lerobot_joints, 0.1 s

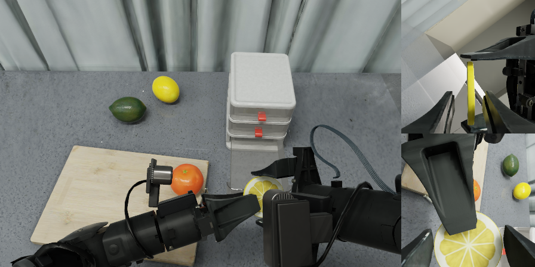R joints 31 65 -71 19 54 -77, 224 -77 236, 48 57 -66, 77 8 63, 57. L joints -42 80 -42 46 -51 -92, 221 -55 226, 32 -94 10, -58 -11 81, 23. Camera 2 4 653, 62 2 -78, 3 -100 0
{"right_j1.pos": 31.4, "right_j2.pos": 65.1, "right_j3.pos": -70.8, "right_j4.pos": 18.8, "right_j5.pos": 53.6, "right_j6.pos": -77.0, "right_grip.pos": 54, "left_j1.pos": -42.4, "left_j2.pos": 79.9, "left_j3.pos": -42.3, "left_j4.pos": 46.0, "left_j5.pos": -50.6, "left_j6.pos": -92.5, "left_grip.pos": 21}

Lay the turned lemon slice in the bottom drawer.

{"right_j1.pos": 31.4, "right_j2.pos": 65.2, "right_j3.pos": -70.8, "right_j4.pos": 18.8, "right_j5.pos": 53.6, "right_j6.pos": -77.0, "right_grip.pos": 50, "left_j1.pos": -41.1, "left_j2.pos": 78.5, "left_j3.pos": -41.2, "left_j4.pos": 47.9, "left_j5.pos": -50.8, "left_j6.pos": -93.8, "left_grip.pos": 23}
